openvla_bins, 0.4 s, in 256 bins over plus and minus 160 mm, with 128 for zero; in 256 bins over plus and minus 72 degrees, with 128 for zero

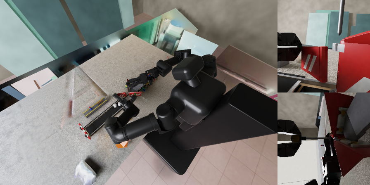R -93 -69 944, -93 34 11, 24 82 -51, 21. L -236 28 1052, -76 -50 41, 12 52 85, 3. Camera 996, -1 -52 -85

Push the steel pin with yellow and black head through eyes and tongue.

128 128 128 128 128 128 0 128 128 128 128 128 128 0
